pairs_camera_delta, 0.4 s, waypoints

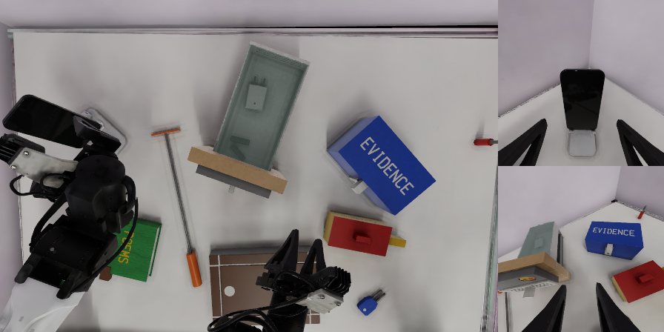R 94 128 437, 34 -84 43, 87 45 20, 42. L -327 -41 458, -67 -65 36, 68 -73 -7, 94. Camera 599, -2 8 -100

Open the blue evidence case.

R: position x=+70 y=-31 z=+55 rotation rx=+2.2 ry=+12.4 rz=+21.0 grip=-5 | L: position x=+0 y=-1 z=+2 rotation rx=-0.1 ry=+0.1 rz=+0.0 grip=+1
